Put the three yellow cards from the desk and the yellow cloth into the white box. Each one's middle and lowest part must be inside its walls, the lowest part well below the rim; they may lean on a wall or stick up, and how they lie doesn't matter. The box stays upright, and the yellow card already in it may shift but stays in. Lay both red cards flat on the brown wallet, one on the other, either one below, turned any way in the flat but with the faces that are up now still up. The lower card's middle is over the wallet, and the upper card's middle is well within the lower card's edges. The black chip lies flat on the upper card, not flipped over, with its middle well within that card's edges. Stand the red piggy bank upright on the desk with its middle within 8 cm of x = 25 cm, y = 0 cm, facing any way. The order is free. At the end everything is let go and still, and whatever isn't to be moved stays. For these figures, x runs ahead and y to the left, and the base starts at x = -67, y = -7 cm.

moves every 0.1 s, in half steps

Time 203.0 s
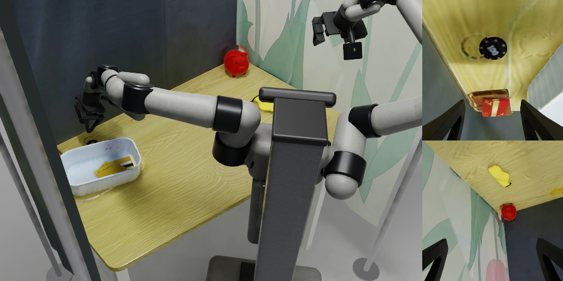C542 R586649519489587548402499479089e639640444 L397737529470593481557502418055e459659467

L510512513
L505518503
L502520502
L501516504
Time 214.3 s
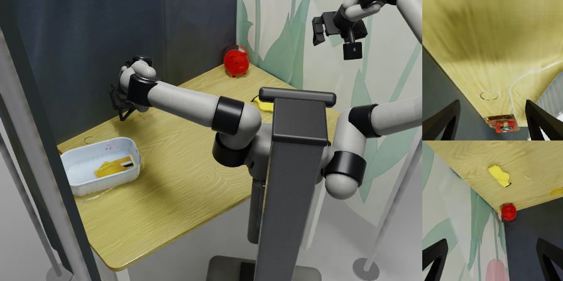C542 R586649519489587548402499479089e639640444 L423737548468594486547502412065e462657474

L566510551500506498500
L568510551497508496500
L568510551497508496500
L564508550500506498500
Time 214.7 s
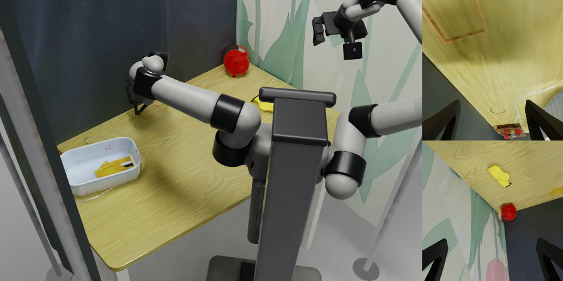C542 R586649519489587548402499479089e639640444 L435739558468594487542502409065e465658482

L562508550500506498500
L559508548500506498500
L559508548498506498500e514516542
L561510548e516518544
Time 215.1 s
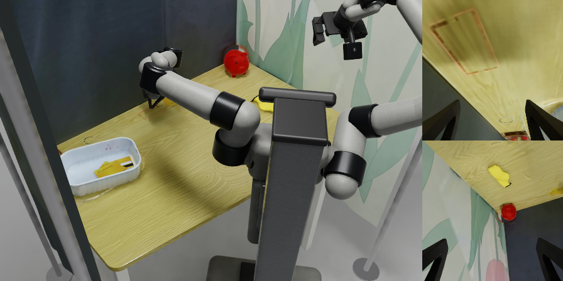C542 R586649519489587548402499479089e639640444 L447739568468594489539502408065e469660490

L557512548498506498500
L557514546498506498500
L554506551500506500500
L556504553500506500500
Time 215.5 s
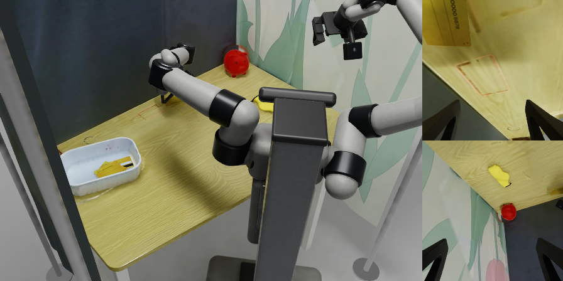C542 R586649519489587548402499479089e639640444 L456740576468594489536501407065e473662498

L554508555498506500500
L548510556498506500500
L531508534
L524520527
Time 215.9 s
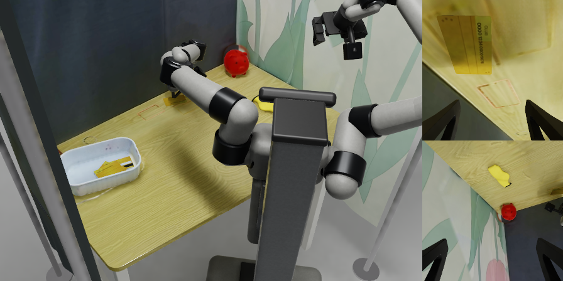C542 R586649519489587548402499479089e639640444 L465742587468594490533502406065e480666506

L518526528498504498500
L516530528
L521522517
L513520508
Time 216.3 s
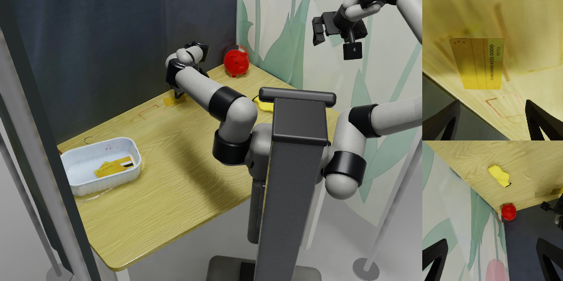C542 R586649519489587548402499479089e639640444 L467746591468594490532501405065e483670511

L502522502
L498524500
L500520502
L503514504
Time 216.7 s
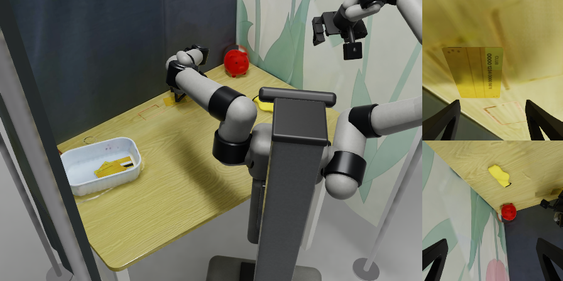C542 R586649519489587548402499479089e639640444 L467749590468594489532500405065e483671511

L503512504
L503512504
L503512504
L503512504
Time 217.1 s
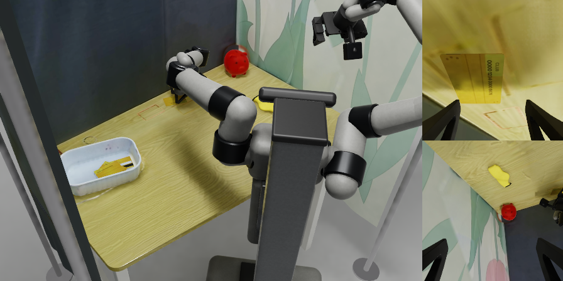C542 R586649519489587548402499479089e639640444 L467751590468594489532500405065e483672512

L500508502
L500506502
hold
hold
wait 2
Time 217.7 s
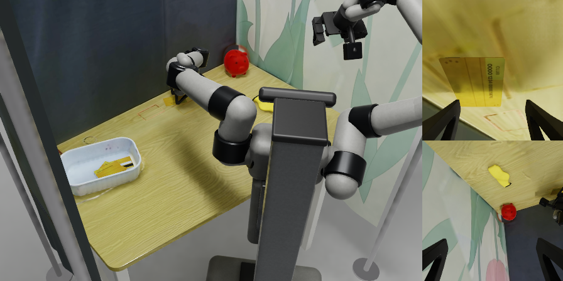C542 R586649519489587548402499479089e639640444 L467752590468594489532500405065e483673512

L494500517
L486500532
L491510521
L505526503
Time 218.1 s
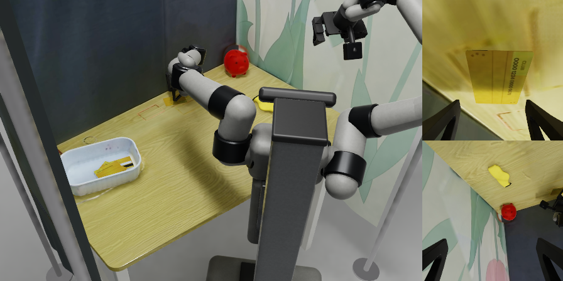C542 R586649519489587548402499479089e639640444 L464752595468594491533502406065e485675514

L506526497
L504518499
L500508502
L500506502
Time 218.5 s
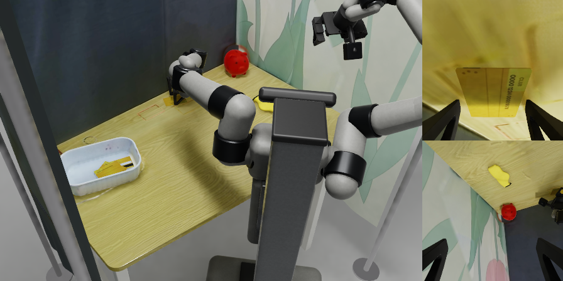C542 R586649519489587548402499479089e639640444 L465756594468594489533500406065e486677515

L502506502
L502506502
L502508502
L502510500
L502510500502502500474
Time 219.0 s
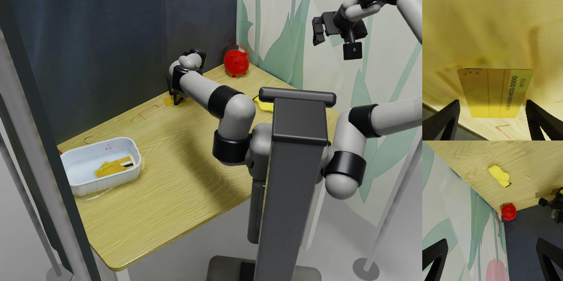C542 R586649519489587548402499479089e639640444 L465756595468594490533501406060e486677515

L502510500500502500474
L500500500500500500485 B500500500
L500500500500500500488
L500502498500500500488
L500502498500500500488
L501498496498500500490
L503496495
L505468491
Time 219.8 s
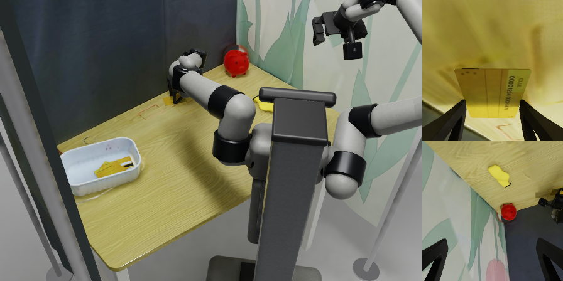C542 R586649519489587548402499479089e639640444 L465756594467594490533501406053e486677515

L506442487
L511422490
L505418491
L503454492
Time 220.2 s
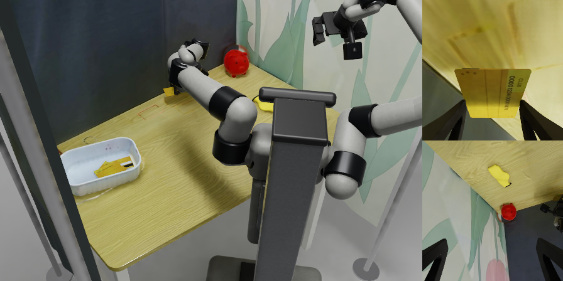C542 R586649519489587548402499479089e639640444 L467744593467594490532501405053e485670512

L503484494
L503502494
L503504494
L503504494
L503504494
L501502496
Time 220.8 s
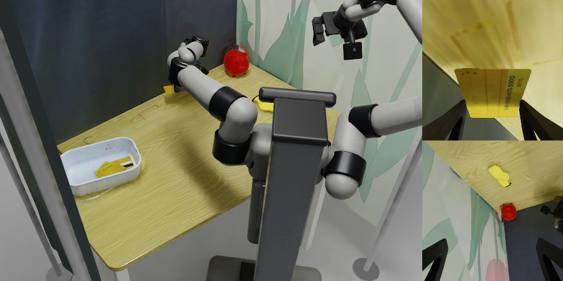C542 R586649519489587548402499479089e639640444 L467741593467594490533502405053e484669511

hold
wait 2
L488498473499508496490
L474494447499516494490
L455486440503520493490
